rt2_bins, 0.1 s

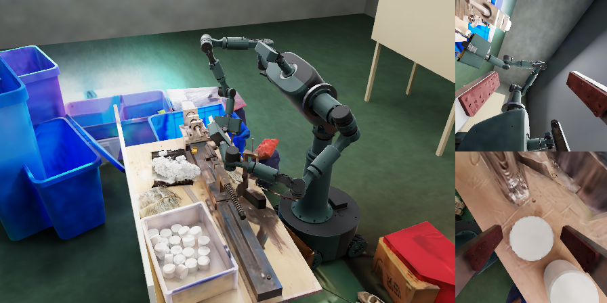R 288 -247 36, 29 40 -87, 78 -62 -2, 67. L 428 16 328, -11 -98 15, 52 7 85, 78. Camera 928 1533 1268, -29 -77 -56, -94 35 0

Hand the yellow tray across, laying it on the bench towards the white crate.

0 123 128 147 128 138 114 59 128 128 128 128 128 128 22
